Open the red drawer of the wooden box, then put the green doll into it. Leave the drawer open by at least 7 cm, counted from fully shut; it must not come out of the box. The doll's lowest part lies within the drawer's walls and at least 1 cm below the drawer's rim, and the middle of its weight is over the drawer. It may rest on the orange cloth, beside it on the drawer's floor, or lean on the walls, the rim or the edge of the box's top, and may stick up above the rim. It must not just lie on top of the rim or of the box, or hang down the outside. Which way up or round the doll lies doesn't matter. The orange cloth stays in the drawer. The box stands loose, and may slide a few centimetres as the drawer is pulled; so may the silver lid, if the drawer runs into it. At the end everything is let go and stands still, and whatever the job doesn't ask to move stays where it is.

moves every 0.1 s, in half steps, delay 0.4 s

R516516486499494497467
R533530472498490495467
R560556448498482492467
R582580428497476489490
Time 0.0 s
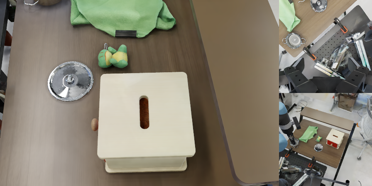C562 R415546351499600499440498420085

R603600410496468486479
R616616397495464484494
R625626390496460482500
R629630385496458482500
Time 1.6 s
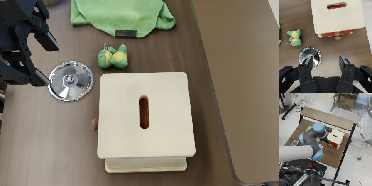C562 R466591308525597498490501400052

R513518484
R506510492
R502506496
R499504497
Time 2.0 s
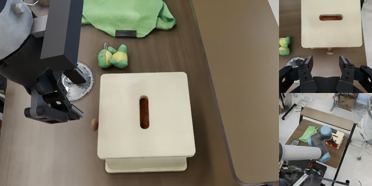C562 R476601300530595500501500400052

hold
hold
hold
hold
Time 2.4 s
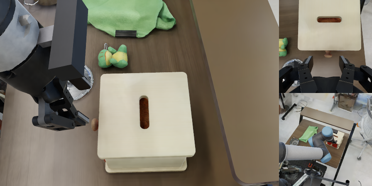C562 R477602299531595501502500400052

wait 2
R492520498
R485540494
R486570492
R489594492
R503600495
R515598497
R521584500
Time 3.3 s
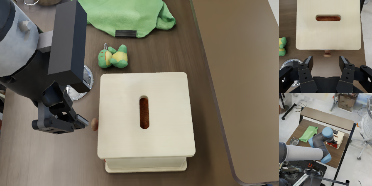C562 R476604299531595501502500400052

R522570501
R521554502
R520542501
R514528503
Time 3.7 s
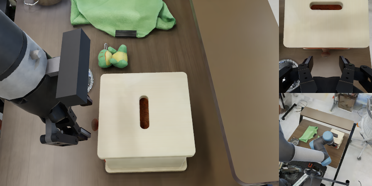C562 R476615297531595501502500400052

R510516503
R508508502
R505504503
R505500503
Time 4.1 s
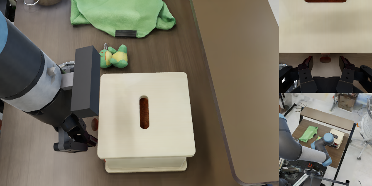C562 R478623297531595501502501400052

R504500502
hold
hold
hold
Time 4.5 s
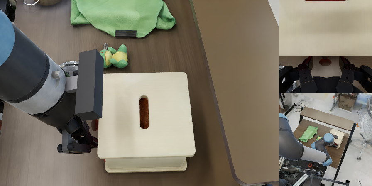C562 R479624297531595501502501400052

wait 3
R498500499500502500460
R497500501500502500460
R496500500500502500460
R495500502
R493500501500500500461
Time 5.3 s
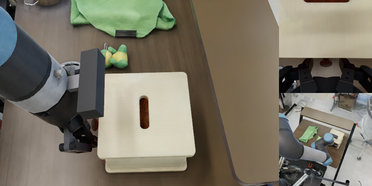C562 R479624298531595501502500400052

R493500501500500500476
R479500500500500500478
R468500501500500500478
R448500499500500500478
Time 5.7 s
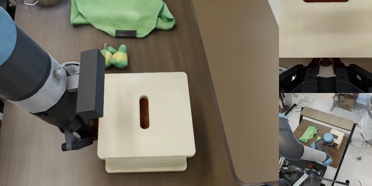C562 R479624298531595501502500400022

R432500500
R412500499
R399500498
R398500500
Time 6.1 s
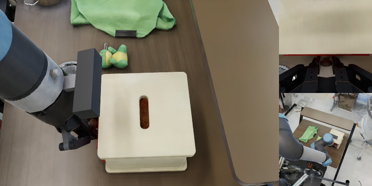C562 R478624298531595501501500400022

R401500499
R414500499
R428498500
R450498500
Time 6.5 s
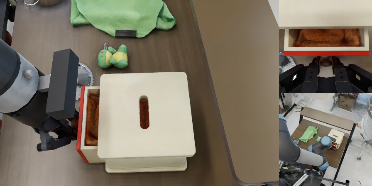C562 R467624297531595500502500400022

R468498501
R481498501
R488498501
R493498501
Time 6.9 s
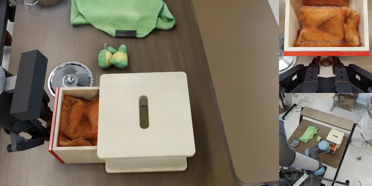C562 R458624297531595500501500400022

hold
hold
hold
R505500498
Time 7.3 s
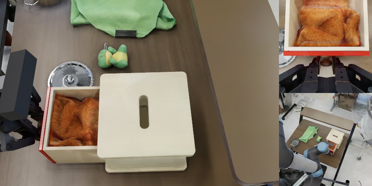C562 R455624297531595501501500400022

R505500498
R504500497
hold
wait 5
R499500502500500500540
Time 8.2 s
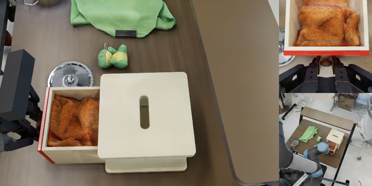C562 R455623297531595501501500400022

R496500503500500500540
R495498502500500500540
R495496502500500500540
R490478502500500500540
R487462502500500500525
R483434502499500502509
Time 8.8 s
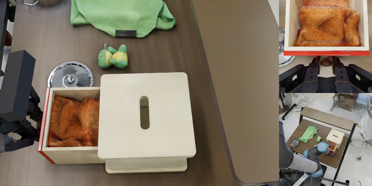C562 R455624297531595501501500400025

R479410505499500502506
R496390529499500506500
R512376554501500512500
R547396591500502518500
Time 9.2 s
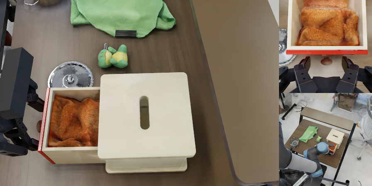C562 R454621297531595501502500400066

R576422617500502525500
R598450639498502529500
R614472652499502531500
R618494656498502533500
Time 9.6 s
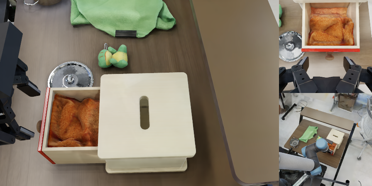C562 R454608301528596501501501400068

R621510655498502533500
R605524638498502529500
R592536620498502524500
R570540594499502520500
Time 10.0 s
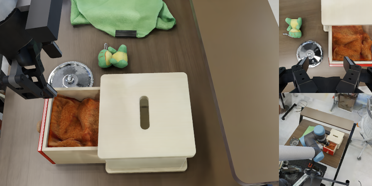C562 R465603316518598501501501400068

R554544572499500515500
R535534546499500511500
R520524526499500506500
R510514515
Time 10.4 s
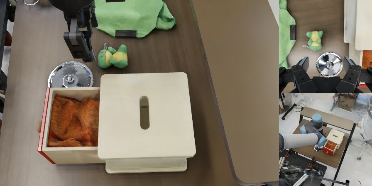C562 R479605334504600500500500400068

R503506506
R501504503
hold
hold
